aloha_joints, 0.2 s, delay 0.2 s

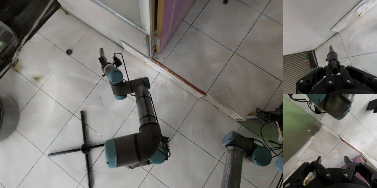R joints 59 -146 115 -85 -75 -27, 262 -229 590, 48 0 -88, 1 100 1, 87. L joints 104 -75 113 -166 -70 -104, 585 676 379, 49 46 -74, -64 -39 -67, 27. Camera 196 344 1480, 16 6 -99, 1 -100 -6
[1.807, -1.311, 1.967, -2.900, -1.226, -1.808, 0.30, 1.028, -2.548, 2.011, -1.475, -1.317, -0.469, 1.00]

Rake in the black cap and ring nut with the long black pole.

[2.037, -0.932, 1.761, -3.296, -1.338, -1.702, 0.00, 1.028, -2.548, 2.011, -1.475, -1.317, -0.469, 1.00]
